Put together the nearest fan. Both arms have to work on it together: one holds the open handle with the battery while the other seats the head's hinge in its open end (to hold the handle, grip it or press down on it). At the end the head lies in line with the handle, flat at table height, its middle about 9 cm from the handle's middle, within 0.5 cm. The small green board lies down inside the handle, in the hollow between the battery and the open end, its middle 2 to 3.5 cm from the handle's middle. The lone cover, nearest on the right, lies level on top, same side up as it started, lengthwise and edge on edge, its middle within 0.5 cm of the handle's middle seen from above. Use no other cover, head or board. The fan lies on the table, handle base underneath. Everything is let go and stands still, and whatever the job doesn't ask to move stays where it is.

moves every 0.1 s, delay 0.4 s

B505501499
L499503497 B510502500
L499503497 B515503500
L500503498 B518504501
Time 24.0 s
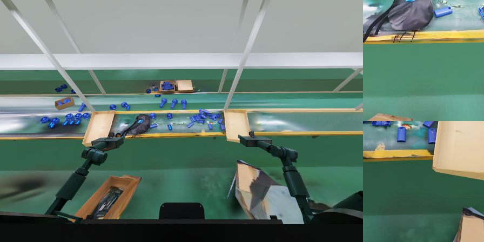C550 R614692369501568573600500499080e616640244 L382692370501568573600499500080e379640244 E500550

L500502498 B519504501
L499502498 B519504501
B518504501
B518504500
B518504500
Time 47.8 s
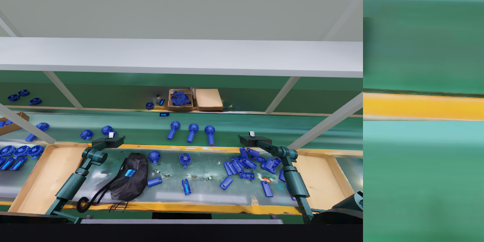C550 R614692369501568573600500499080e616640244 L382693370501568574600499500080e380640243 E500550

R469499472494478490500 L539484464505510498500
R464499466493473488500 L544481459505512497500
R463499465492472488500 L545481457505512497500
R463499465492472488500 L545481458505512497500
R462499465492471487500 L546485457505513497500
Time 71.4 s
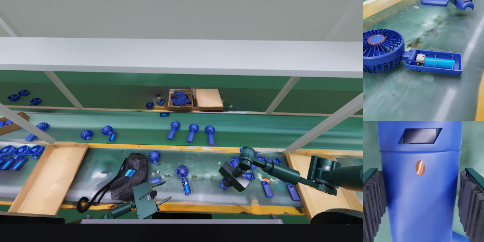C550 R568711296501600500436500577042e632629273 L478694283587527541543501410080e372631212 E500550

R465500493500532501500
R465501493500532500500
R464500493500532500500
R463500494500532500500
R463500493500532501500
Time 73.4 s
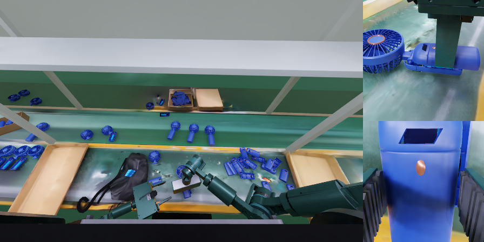C550 R503712287500600500597500526042e563629252 L478694283587527541543501410080e372631212 E500550

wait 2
R501502503
R502505506
R502505507
R503504507e508501516
R502503505e509501517
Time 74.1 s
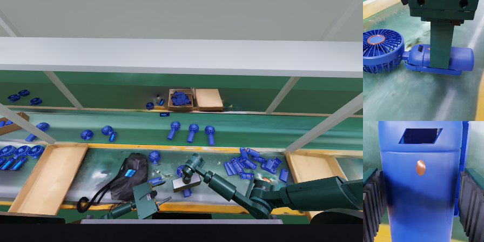C550 R504713288500600500597500526042e565629257 L478694283587527541543501410080e372631212 E500550

R502502504
hold
hold
hold
hold
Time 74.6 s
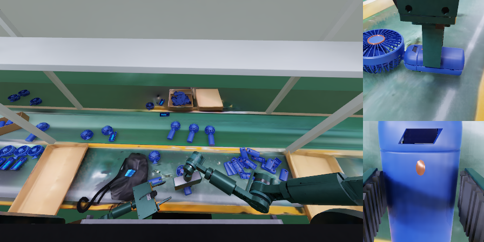C550 R505715291500600500597500526042e567629262 L478694283587527541543501410080e372631212 E500550

R500501500500500500515
R500501500500500500515
R500501500500500500507
hold
hold
hold
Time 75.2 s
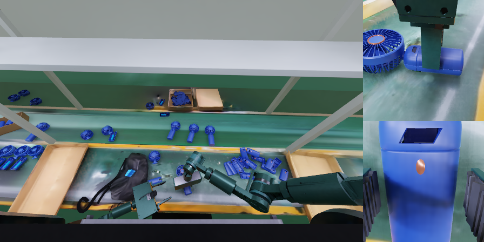C550 R505715292500600500597500526053e567629262 L478694283587527541543501410080e372631212 E500550

R500495500
R500489500
R502477500
R504467499e510503509
R520468496e525509509
R536471495
R543476494
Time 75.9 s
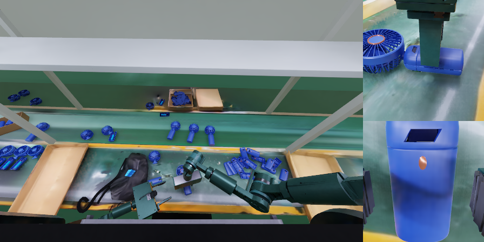C550 R505711292500600500597500526057e568629262 L478694283587527541543501410080e372631212 E500550

R545479493
R534486494
R522492496
R513496498
R508498499
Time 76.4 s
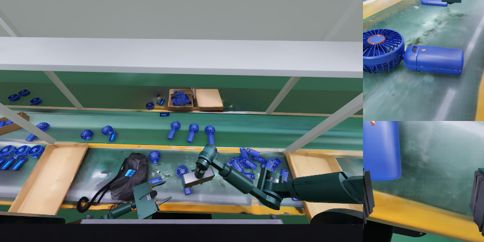C550 R520694290500600500597500526057e581633264 L478694283587527541543501410080e372631212 E500550

R505499499
R503499499
hold
hold
hold
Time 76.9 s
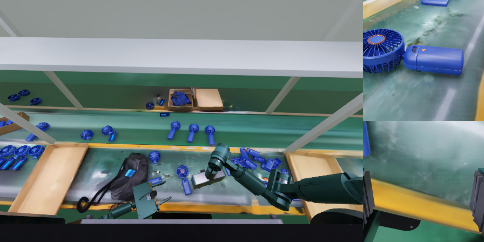C550 R529690288500600500596500526057e590636263 L478694283587527541543501410080e372631212 E500550

hold
hold
hold
hold
hold
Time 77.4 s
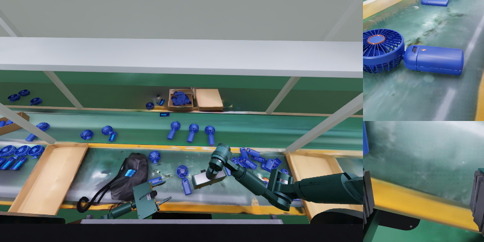C550 R530690288500600500596500526057e590636263 L478694283587527541543501410080e372631212 E500550

hold
hold
hold
hold
hold
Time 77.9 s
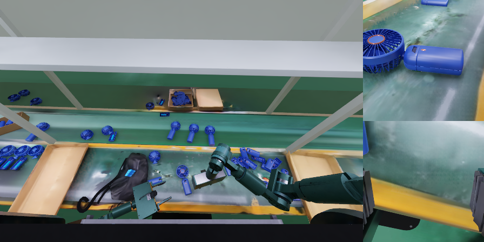C550 R530690288500600500596500526057e590636263 L478694283587527541543501410080e372631212 E500550

hold
hold
hold
hold
hold
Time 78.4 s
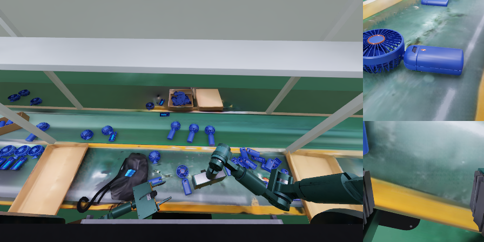C550 R530690288500600500596500526057e590636263 L478694283587527541543501410080e372631212 E500550

done
